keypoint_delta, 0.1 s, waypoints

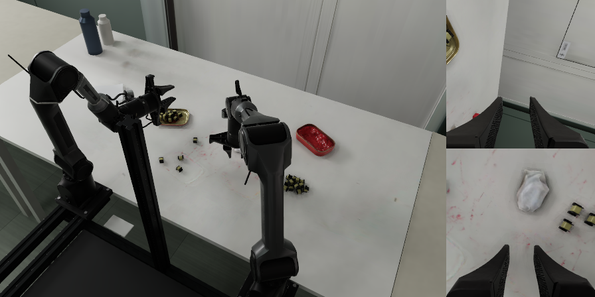R 45 870 809, 0 99 15, 100 0 -5, 30. L -167 759 967, 63 17 76, -5 -96 26, 33. Camera 925, 0 72 69, 100 0 0

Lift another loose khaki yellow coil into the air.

R457495488490500484496499514 L500500499501494502502503500
